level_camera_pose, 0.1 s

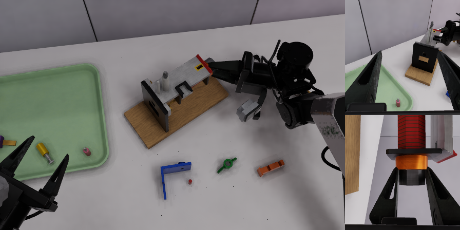R 90 811 428, -99 0 16, 0 -100 0, 30. L -208 656 185, 46 0 89, 89 0 -46, 65. Camera 912, 0 93 36, 100 0 0
R522703357401500516500400500030 L448664296546500589589500454065

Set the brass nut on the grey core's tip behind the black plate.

R522703357401500516500400501019 L448664296546500589589500454066
